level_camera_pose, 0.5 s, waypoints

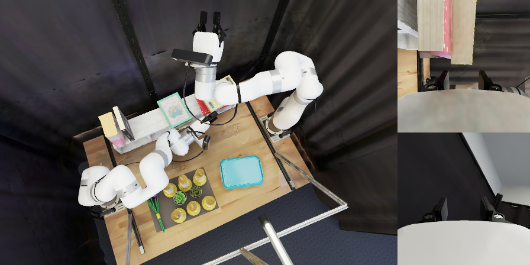R 40 696 666, 6 -67 74, 77 -44 -46, 49. L 90 1274 522, 77 0 64, 0 -100 0, 47. Camera 1481, 0 95 31, 100 0 0
R510674417506433574577456454049 L522819380577500564500400500047

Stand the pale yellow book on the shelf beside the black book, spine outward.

R510674417506433574577456454050 L523818386577500564500400500048
